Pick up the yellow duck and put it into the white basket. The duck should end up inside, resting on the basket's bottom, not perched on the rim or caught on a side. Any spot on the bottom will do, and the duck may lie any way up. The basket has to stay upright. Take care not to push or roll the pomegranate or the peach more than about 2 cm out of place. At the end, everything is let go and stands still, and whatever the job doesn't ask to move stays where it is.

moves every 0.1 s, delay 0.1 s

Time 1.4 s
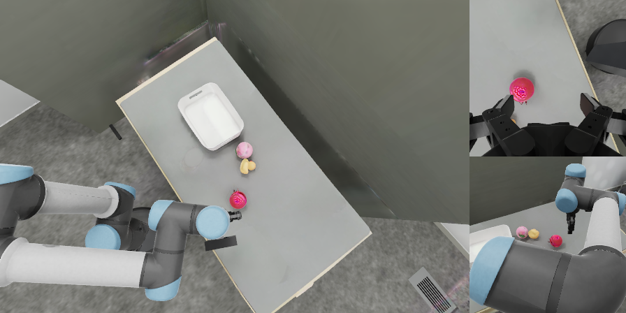C578 R492724246500600499401500485085

R544531586500512500500
R544531585501512500500
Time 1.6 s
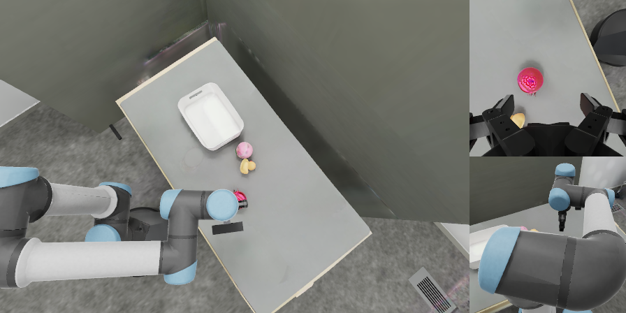C578 R496726253500600499401500489085

R543533585501513500500
R543535584501513500500
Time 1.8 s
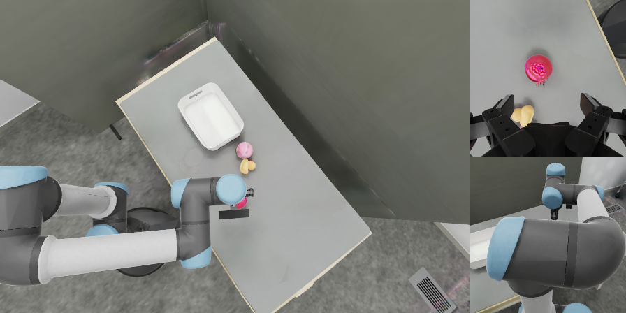C578 R502730266500600500400500495085

R541541581500513500500
R539547577500512501500
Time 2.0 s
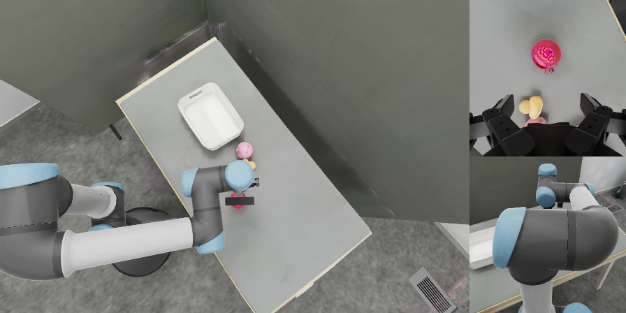C578 R508734275500600500400500501085

R533553566500511501500
R528556556500510501500
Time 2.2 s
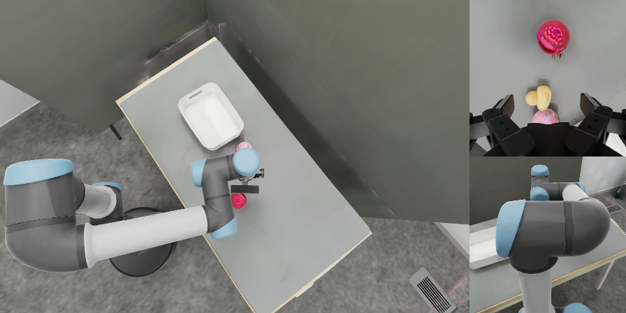C578 R511738282500600500400500504085

R520554541500509500500
R514550529500508500500
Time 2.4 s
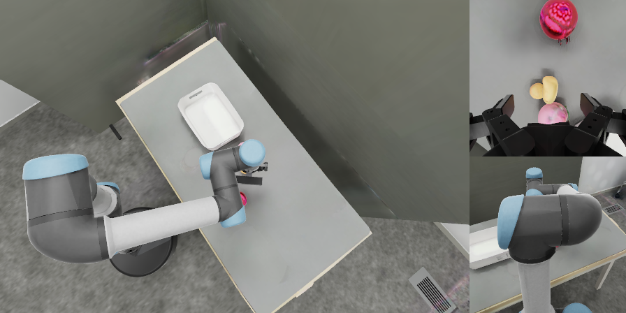C578 R516746291500600500400500510085

R508541518500506500500
R504533511500504500500
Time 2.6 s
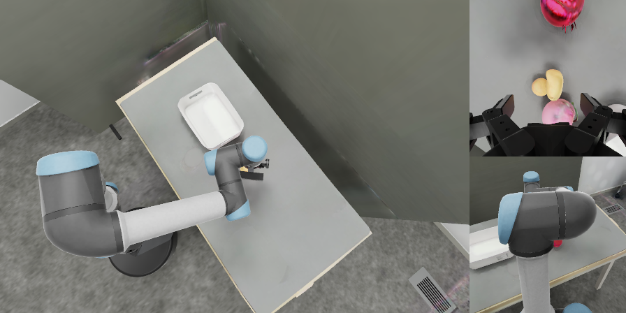C578 R518752294500600500401500513085

R502524506
R500518503
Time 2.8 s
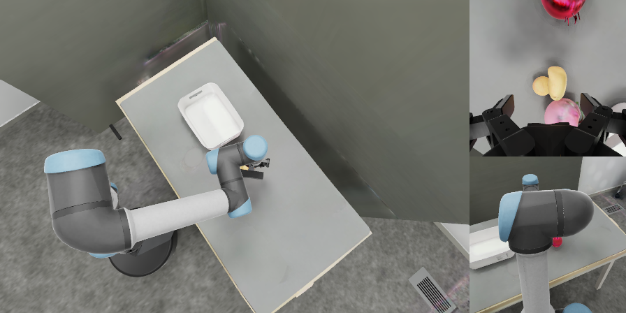C578 R518755295501600500401501514085

R499513501
R498509501
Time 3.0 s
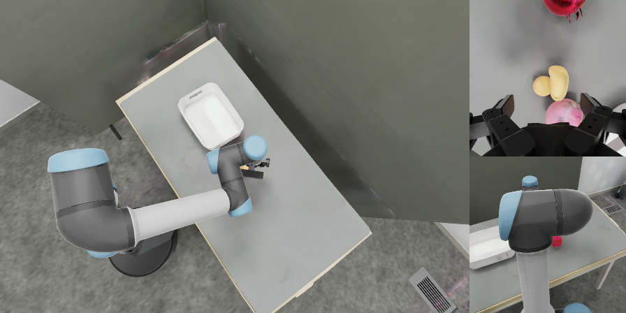C578 R519757295501600500401501515085

R497506500
R497505500
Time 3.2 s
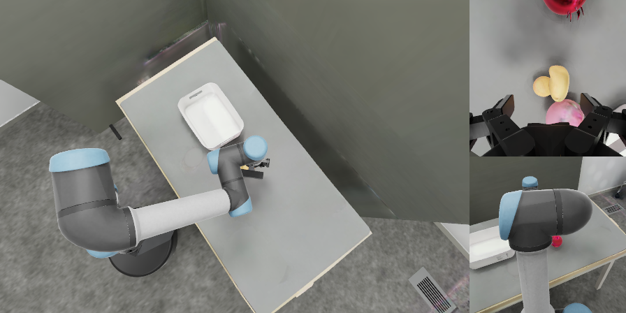C578 R519757295501600500401501515085

R497504500
R497504500
R498504500
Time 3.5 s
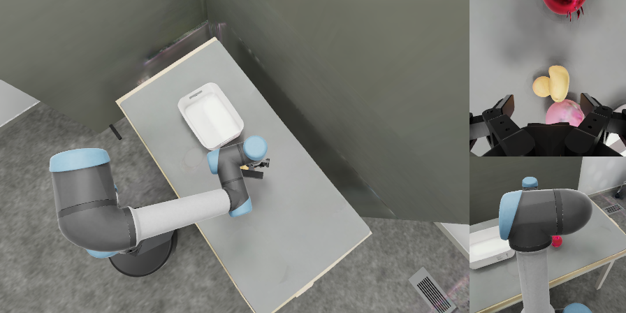C578 R518758295501600500401501515085

R498503500
hold
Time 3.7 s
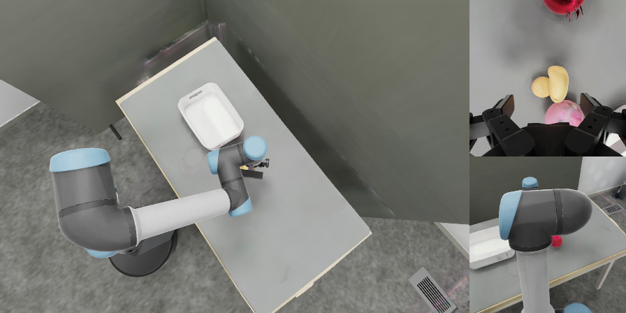C578 R518758295500600500401500515085

hold
hold
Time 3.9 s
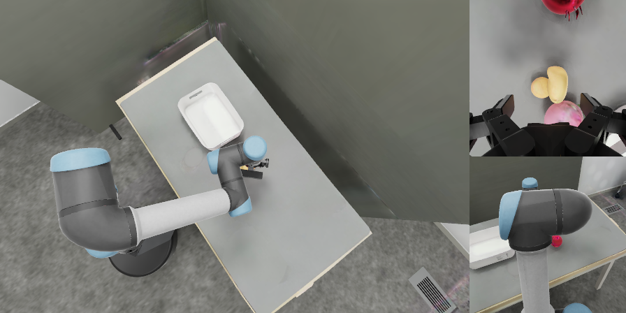C578 R518759295500600500401500515085

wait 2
R500509501
R498518501
R498533501
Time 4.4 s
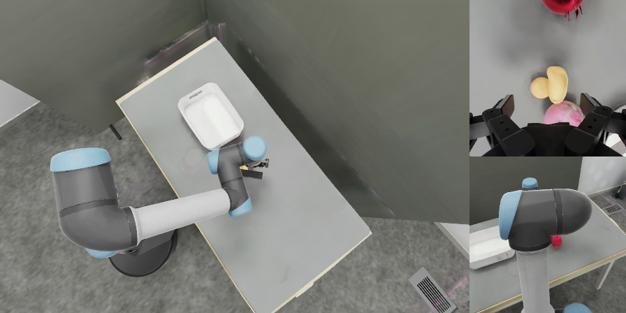C578 R518760295500600500401500515085

R497544501
R498549501
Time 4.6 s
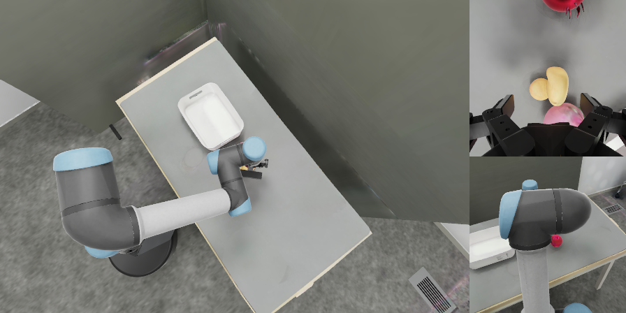C578 R518764296500600500401500515085

R498550501
R499542500
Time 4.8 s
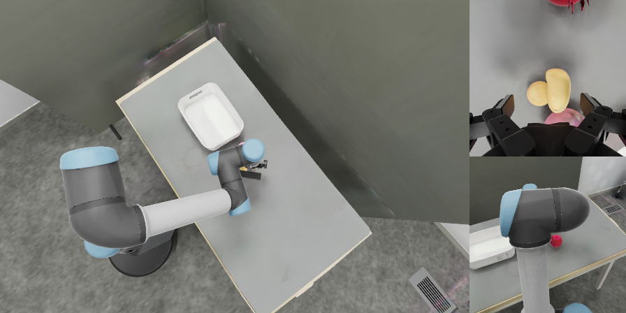C578 R517768296500600500401500515085

R499535500
R500525500
